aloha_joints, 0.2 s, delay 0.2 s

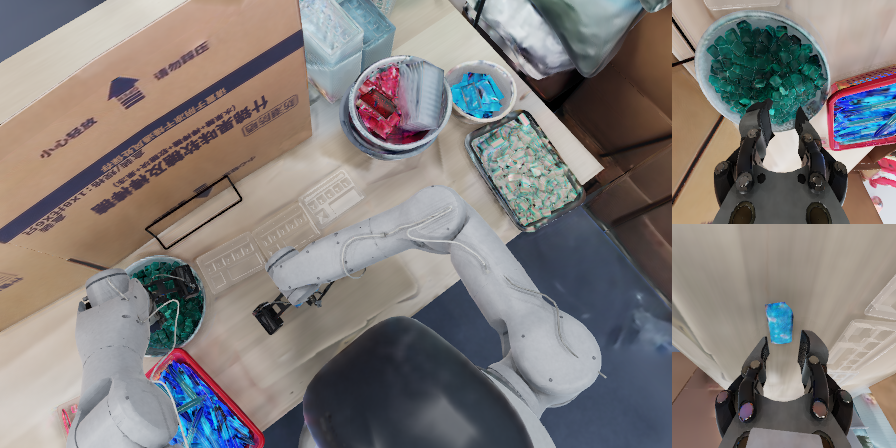R joints -8 -78 -21 -77 -23 -19 64, 373 -19 40, 0 0 -100, 100 8 0, 41. L joints -23 -80 78 -61 24 -44 5, 508 272 123, 0 0 -100, -99 17 0, 29. Camera 191 10 1306, 20 -15 -97, -59 -80 0
[-0.397, -1.399, 1.366, -1.066, 0.423, -0.765, 0.085, 0.24, -0.138, -1.369, -0.373, -1.352, -0.397, -0.323, 1.110, 0.34]

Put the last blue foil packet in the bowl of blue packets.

[-0.397, -1.399, 1.366, -1.066, 0.423, -0.765, 0.085, 0.24, -0.153, -1.377, -0.379, -1.343, -0.406, -0.313, 1.102, 0.35]
